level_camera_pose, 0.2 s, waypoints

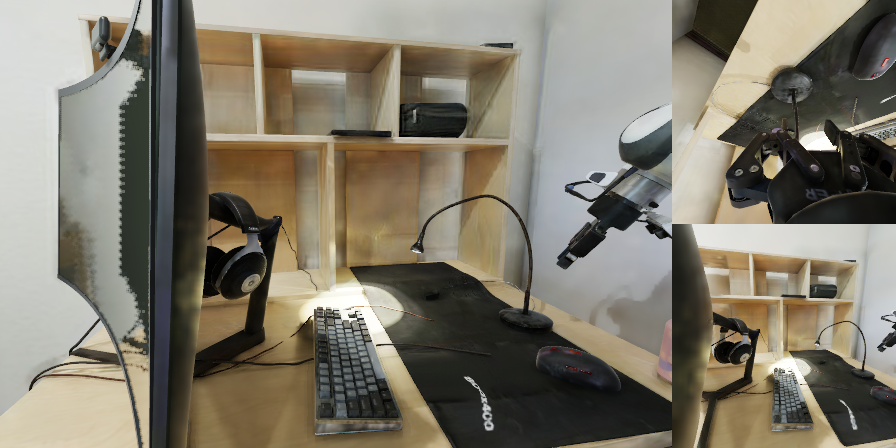R 524 196 657, -42 86 30, -61 -2 -79, 59. Camera 375, 0 16 99, 100 0 0
R631549414458586530439498421059

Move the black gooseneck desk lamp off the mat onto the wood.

R627557419458585533438499422059
